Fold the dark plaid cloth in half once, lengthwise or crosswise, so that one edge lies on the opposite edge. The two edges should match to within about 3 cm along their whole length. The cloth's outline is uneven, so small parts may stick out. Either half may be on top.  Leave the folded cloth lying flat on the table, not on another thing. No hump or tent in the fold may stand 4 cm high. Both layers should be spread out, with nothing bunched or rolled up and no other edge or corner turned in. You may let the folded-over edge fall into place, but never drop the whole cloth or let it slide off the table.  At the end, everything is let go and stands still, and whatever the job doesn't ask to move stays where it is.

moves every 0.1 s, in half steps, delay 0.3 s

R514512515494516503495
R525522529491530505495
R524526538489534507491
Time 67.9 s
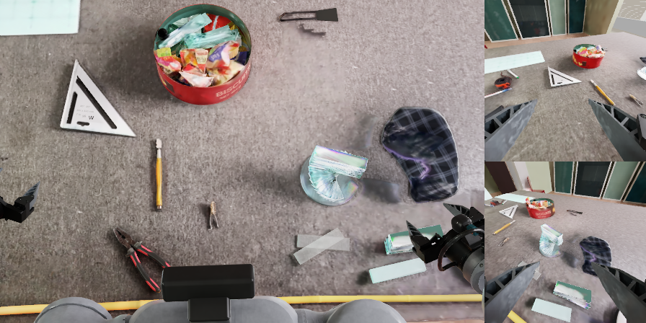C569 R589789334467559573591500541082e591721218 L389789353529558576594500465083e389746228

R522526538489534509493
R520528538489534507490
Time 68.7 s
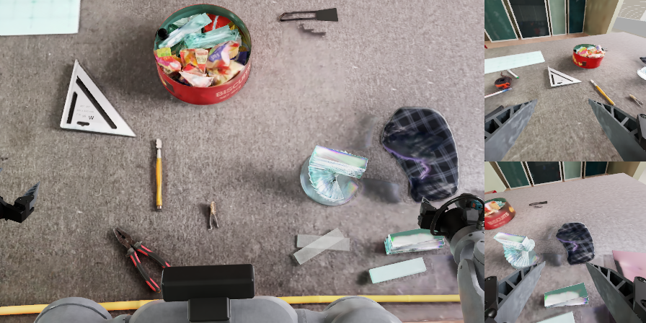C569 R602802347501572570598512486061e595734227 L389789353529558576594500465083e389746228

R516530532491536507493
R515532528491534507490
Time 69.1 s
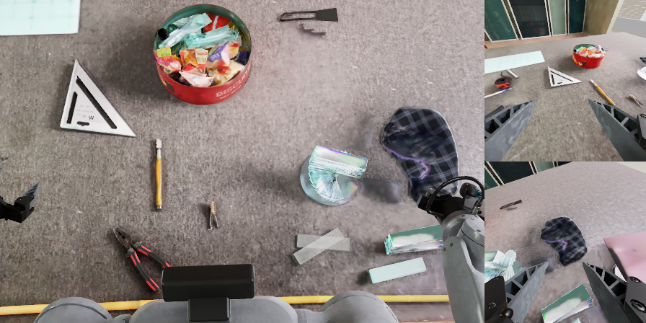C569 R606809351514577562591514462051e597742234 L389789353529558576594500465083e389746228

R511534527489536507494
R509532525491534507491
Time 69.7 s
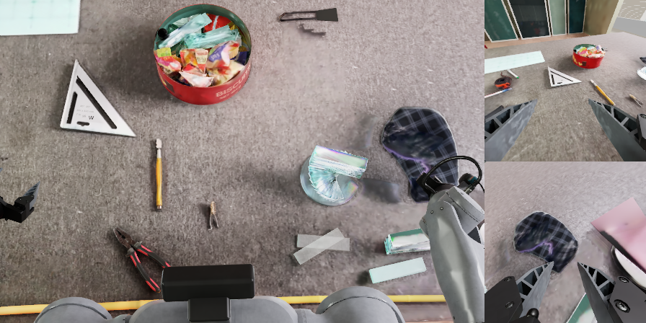C569 R611822356530586541566512426034e596754251 L389789353529558576594500465083e389746228

R498534514489536509500
R499532512491538509500
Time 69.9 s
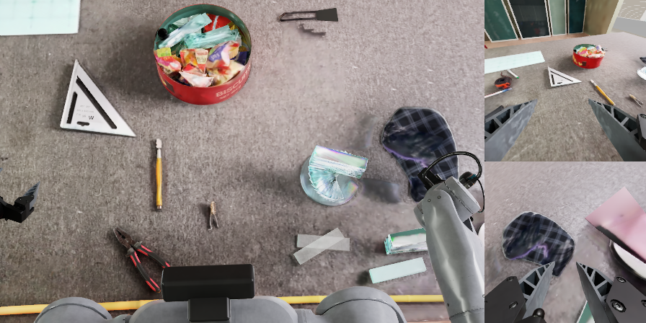C569 R612825356533588534557510419033e595757256 L389789353529558576594500465083e389746228

R495532511491536509500
R495528509489536509500
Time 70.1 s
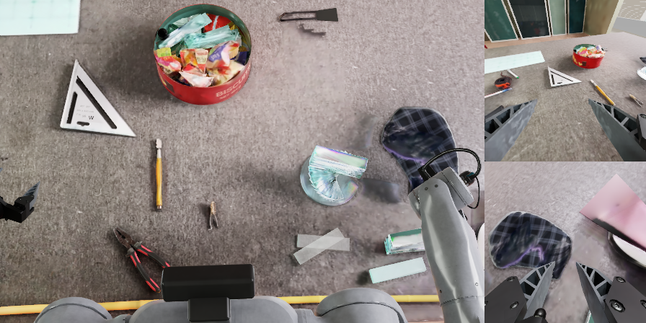C569 R613829356535591524543507410033e592762262 L389789353529558576594500465083e389746228

R493524507489538509500e483512562
R493512509495522507500e494502539
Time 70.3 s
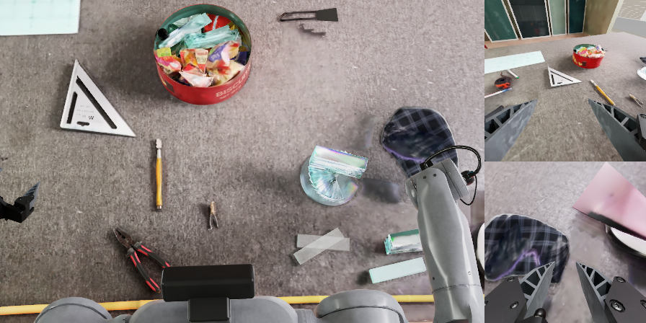C569 R613832357535592518534506406033e590765267 L389789353529558576594500465083e389746228

R499500508
hold
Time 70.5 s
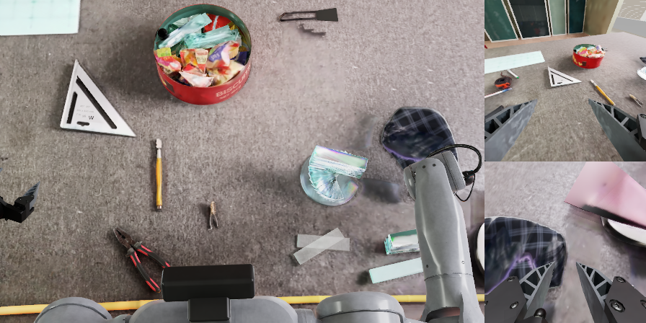C569 R612835357533594509520503402033e588766271 L389789353529558576594500465083e389746228

hold
hold
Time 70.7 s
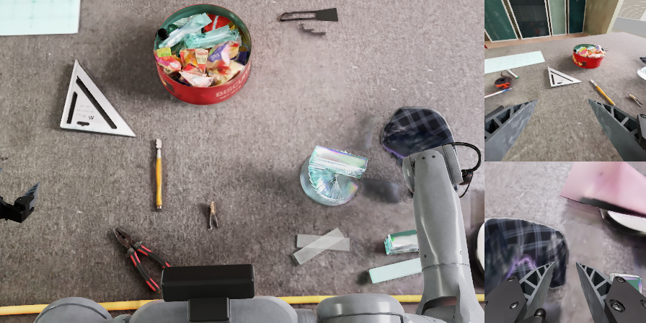C569 R612835358533594508518502402033e587767274 L389789353529558576594500465083e389746228

hold
R500504500
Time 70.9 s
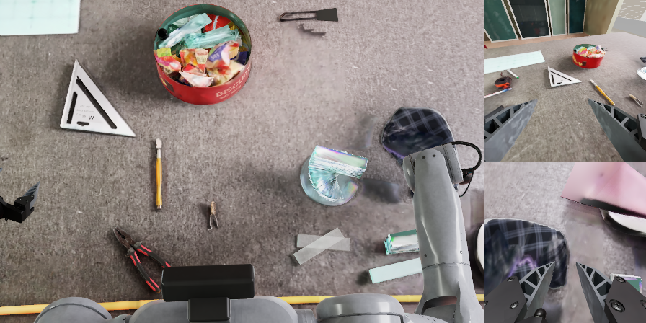C569 R612835358533594508518502402033e587767274 L389789353529558576594500465083e389746228

R500508500
R500510500
R498510502
R498510502e512488503
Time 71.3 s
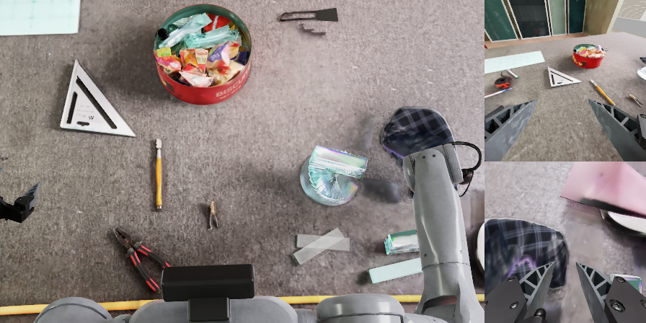C569 R612836357533594507517502402033e587767274 L389789353529558576594500465083e389746228

R498510502e517484504
R506504499
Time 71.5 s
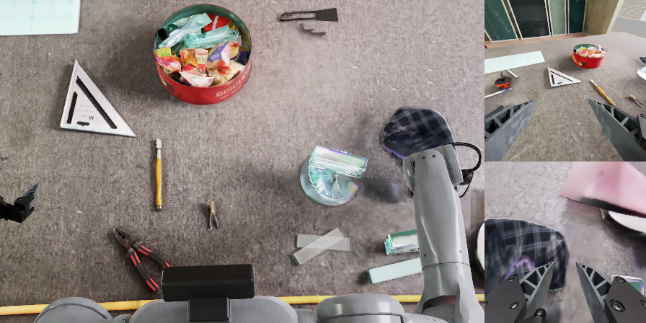C569 R612836357533594507517502402033e588766274 L389789353529558576594500465083e389746228

R502506502
R500508502
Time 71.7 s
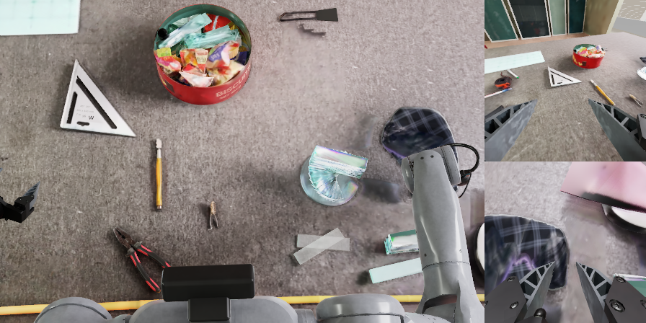C569 R612838357533594508518502402033e588766274 L389789353529558576594500465083e389746228

R500508500
R498510500
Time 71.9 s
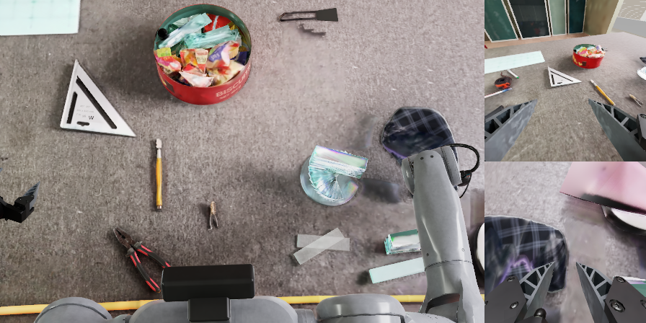C569 R612838357533594508518502402033e589765275 L389789353529558576594500465083e389746228

R498512500e511490505
R498510500e513486505
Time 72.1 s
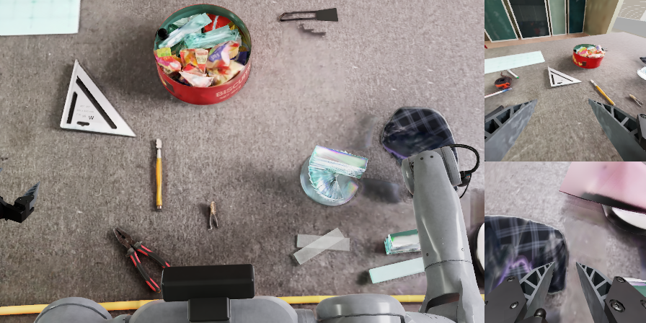C569 R612839357533594508518502402033e589765275 L389789353529558576594500465083e389746228

R500500500
R500500500
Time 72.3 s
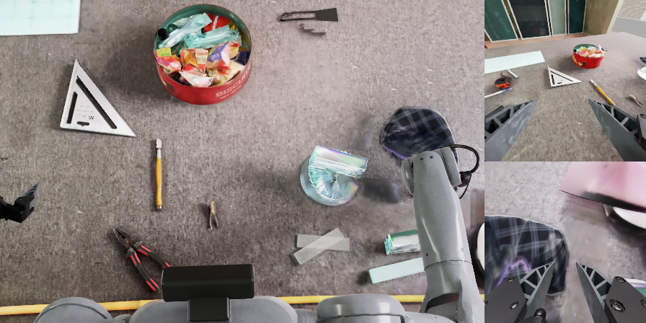C569 R612840357533594508518502402033e590764275 L389789353529558576594500465083e389746228

hold
hold
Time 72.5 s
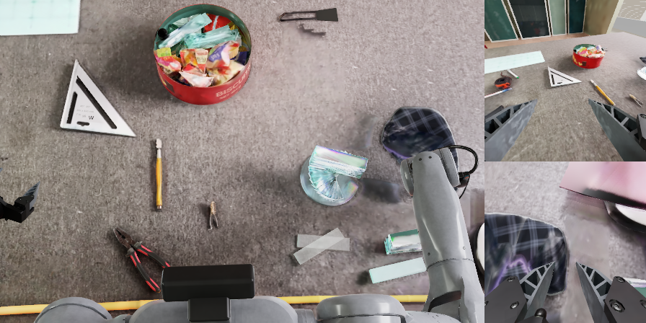C569 R612840358533594508518502402033e591763275 L389789353529558576594500465083e389746228

R498500500500500500468
R498500500500500500468
